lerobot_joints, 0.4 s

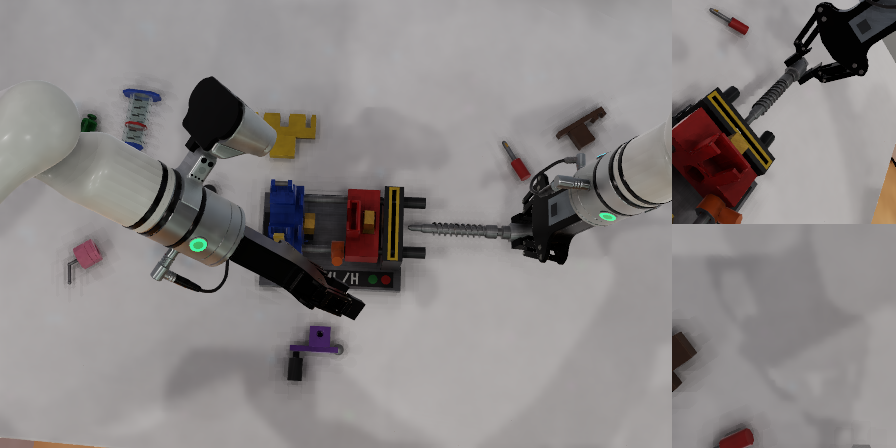R joints 54 87 -137 -53 -89 -64 -69, 380 -177 54, -1 26 -96, -100 0 1, 19. L joints -47 -94 125 56 68 70 210, 290 10 133, -23 -71 -67, -58 -45 68, 26. Camera 158 9 917, 25 1 -97, 4 -100 0
{"right_j1.pos": 53.5, "right_j2.pos": 86.5, "right_j3.pos": -136.7, "right_j4.pos": -52.6, "right_j5.pos": -89.1, "right_j6.pos": -63.5, "right_j7.pos": -69.4, "right_grip.pos": 29, "left_j1.pos": -47.5, "left_j2.pos": -94.1, "left_j3.pos": 125.1, "left_j4.pos": 56.2, "left_j5.pos": 67.7, "left_j6.pos": 70.5, "left_j7.pos": 209.6, "left_grip.pos": 41}

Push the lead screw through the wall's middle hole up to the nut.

{"right_j1.pos": 54.2, "right_j2.pos": 87.2, "right_j3.pos": -137.0, "right_j4.pos": -53.0, "right_j5.pos": -89.7, "right_j6.pos": -63.2, "right_j7.pos": -68.0, "right_grip.pos": 9, "left_j1.pos": -47.5, "left_j2.pos": -94.1, "left_j3.pos": 125.1, "left_j4.pos": 56.2, "left_j5.pos": 67.7, "left_j6.pos": 70.5, "left_j7.pos": 209.6, "left_grip.pos": 41}
